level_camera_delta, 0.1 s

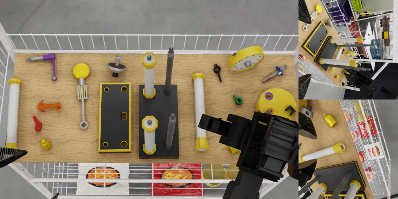R 140 922 286, -22 89 39, -92 -33 23, 42. L -179 839 185, 72 34 60, 64 0 -77, 94. Camera 1025, 0 94 35, 100 0 0

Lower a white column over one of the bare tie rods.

R490506510501489485499 L500500500500500500500
